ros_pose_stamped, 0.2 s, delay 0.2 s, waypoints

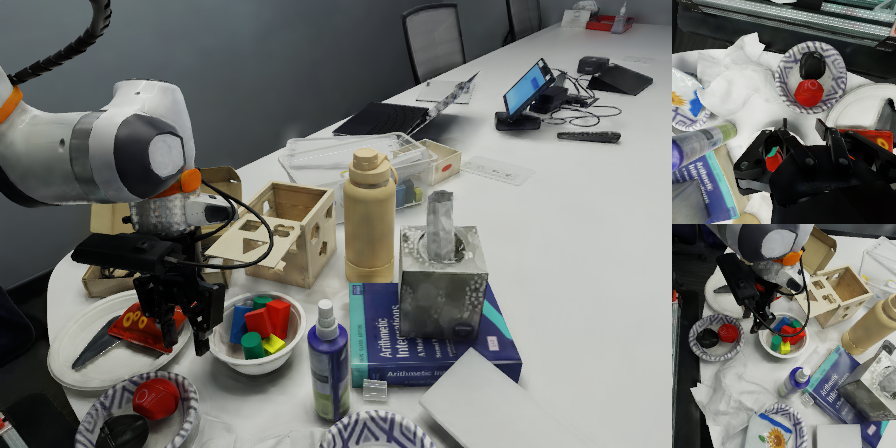R 279 112 87, -22 -20 -95, -26 96 -13, 54. Camera 69 -349 558, 65 55 -53, 63 -78 -4
pose: {position: {x: 0.2792, y: 0.1118, z: 0.0872}, orientation: {x: 0.124, y: -0.981, z: 0.084, w: 0.125}}
gripper: {position: 0.0542}

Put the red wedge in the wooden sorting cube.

pose: {position: {x: 0.3171, y: 0.1074, z: 0.1033}, orientation: {x: 0.229, y: -0.963, z: 0.093, w: 0.107}}
gripper: {position: 0.0545}
